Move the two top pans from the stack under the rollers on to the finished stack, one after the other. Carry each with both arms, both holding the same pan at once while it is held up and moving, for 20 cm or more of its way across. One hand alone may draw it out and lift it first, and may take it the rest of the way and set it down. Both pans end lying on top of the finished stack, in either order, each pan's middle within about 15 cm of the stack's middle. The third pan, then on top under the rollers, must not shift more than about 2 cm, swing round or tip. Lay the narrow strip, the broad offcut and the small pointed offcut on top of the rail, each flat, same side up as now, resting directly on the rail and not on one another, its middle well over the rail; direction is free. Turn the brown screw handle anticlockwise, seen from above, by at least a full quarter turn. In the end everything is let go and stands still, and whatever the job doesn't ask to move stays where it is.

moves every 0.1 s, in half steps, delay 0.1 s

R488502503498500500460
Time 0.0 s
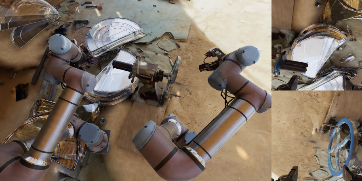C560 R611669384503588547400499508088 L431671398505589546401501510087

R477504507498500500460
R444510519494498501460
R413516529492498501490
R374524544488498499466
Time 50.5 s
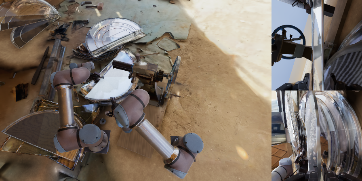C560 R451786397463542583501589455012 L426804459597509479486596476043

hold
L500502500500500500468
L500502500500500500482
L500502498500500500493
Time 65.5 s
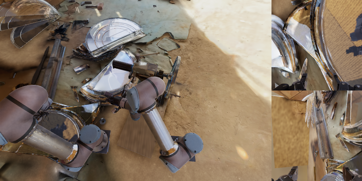C560 R438757387412523541520597490088 L333777369522589539433543440052

L547530720467534530500
L547538718467534530500
L547542716469534528500
L546548710469532528500
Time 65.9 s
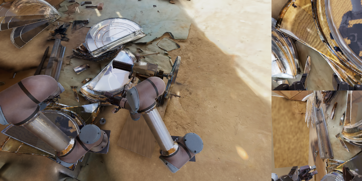C560 R438757387412523541520597490088 L338781395515596522420525445052

L545552706469532526500
L543562690473528523500
L539572674474526521500
L534586647480522519500
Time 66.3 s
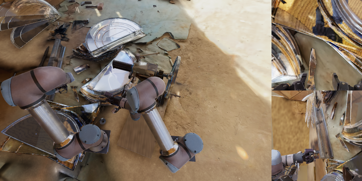C560 R438757387412523541520597490088 L343788419507599508412510454052

L527598626482518516500
L521614592487514512500
L514626569491510509500
L509636543495506505500
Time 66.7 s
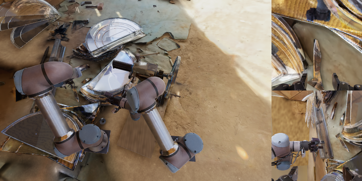C560 R438757387412523541520597490088 L347801433501600501408501460052

L505642526
L502632514
L501620508
L500594504
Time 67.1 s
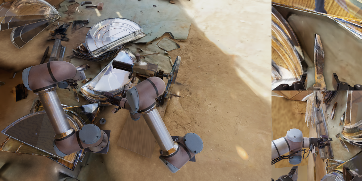C560 R438757387412523541520597490088 L347817436500600499408500462052

L500570504
L499544504
L499526504
L499512504
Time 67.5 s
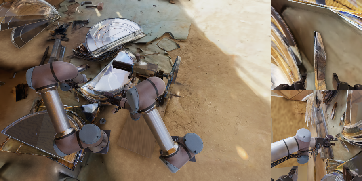C560 R438757387412523541520597490088 L347825436500600499408500462052

L498506502
hold
hold
hold
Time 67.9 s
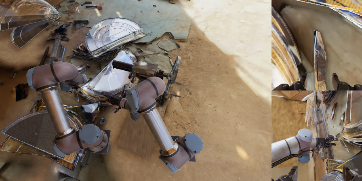C560 R438757387412523541520597490088 L347826436500600499408500462052

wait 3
L498510496
L495522493
L495542493
L495560493
L497558494
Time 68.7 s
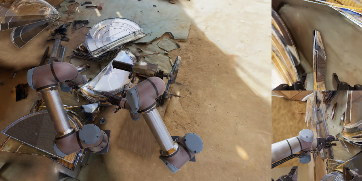C560 R438757387412523541520597490088 L347829436500600500408500461052

L498552496
L500536498
L500522498
L500512500
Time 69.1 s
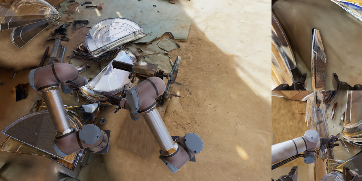C560 R438757387412523541520597490088 L346835435500600500408500462052

L500506500
hold
hold
hold
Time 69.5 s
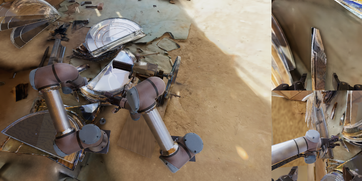C560 R438757387412523541520597490088 L346836435500600500408500462052

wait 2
L500500500
L500502500
L500504500
L500506500
L500508500
L500510500
L500510500
L500510500
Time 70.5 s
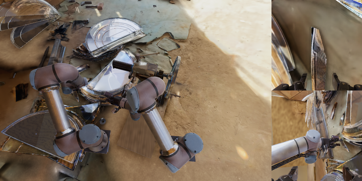C560 R438757387412523541520597490088 L346837435500600500408500462052

L500510500
L500510500
L500510500
L500510500
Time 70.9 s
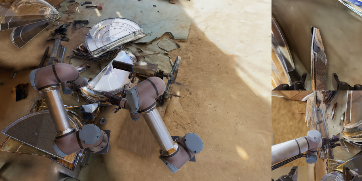C560 R438757387412523541520597490088 L346838435500600500408500462052

L500510500
L500510500
L500508500
L500508500
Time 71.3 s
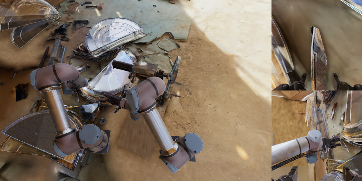C560 R438757387412523541520597490088 L346839435500600500408500462052

L500508500
L500508500
L500510500
L500510500
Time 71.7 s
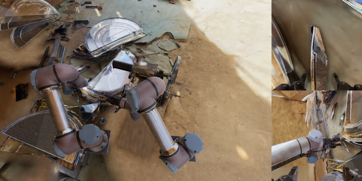C560 R438757387412523541520597490088 L346840435500600500408500462052

L500510500
L500510500
L500508500
L500500500
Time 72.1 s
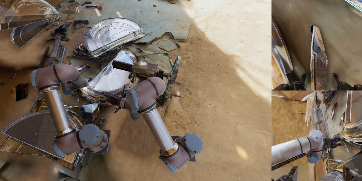C560 R438757387412523541520597490088 L346840435500600500408500462052

L500500500
L500498500
L500496498
L500494500
L500492500
L500492500
L500494500
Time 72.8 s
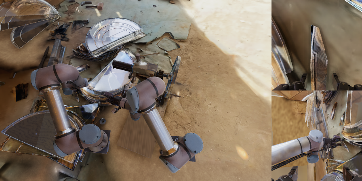C560 R438757387412523541520597490088 L346840435500600500408500462052

L500496500
hold
L500496500
L500496500
L500496500
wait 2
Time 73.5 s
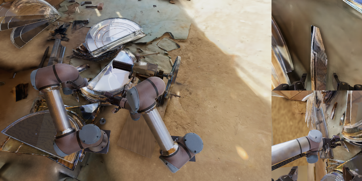C560 R438757387412523541520597490088 L346839435500600500408500462052

hold
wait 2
L500500500500500500460
L500500500500500500460
L500500500500500500460
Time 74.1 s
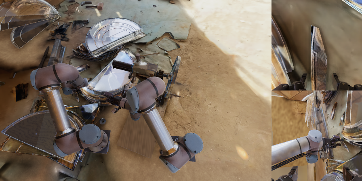C560 R438757387412523541520597490088 L346839435500600500408500462052

hold
L500500500500500500460
L500500500500500500470
L500500500500500500470
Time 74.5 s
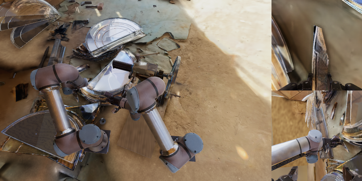C560 R438757387412523541520597490088 L346839435500600500408500462030

L500500500500500500470
L498486500
L496472500
L490434499
L482398498500498500490
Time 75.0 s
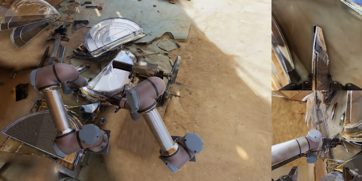C560 R438757387412523541520597490088 L346837435500600500408500462030

L465364494500486500490
L451342492500472500490
L430330486500452500490
L413324484500436500490
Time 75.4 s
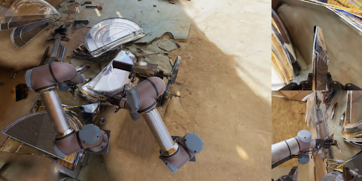C560 R438757387412523541520597490088 L342821435500600500411500455030

L393338481500424500490
L377350481500416500490
L356384477500410500490
L340412475502408500490
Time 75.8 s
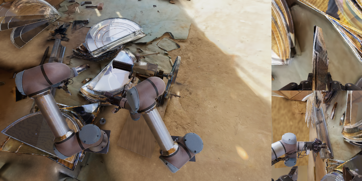C560 R438757387412523541520597490088 L329802433500600499429500429030

L321444472502406500490
L307468469502404500490
L307492467500408500490
L311506467500412500490
